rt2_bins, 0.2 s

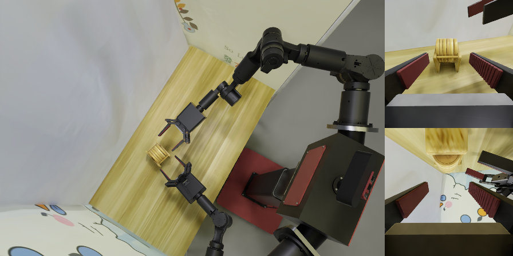R 556 117 154, 29 89 -34, -95 31 0, 85. L 507 188 89, 88 -28 -37, -30 -95 1, 84. Camera 340 247 1478, 11 -19 -98, -87 -49 0

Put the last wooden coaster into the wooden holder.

1 128 128 128 128 128 128 0 128 128 128 128 128 128 0
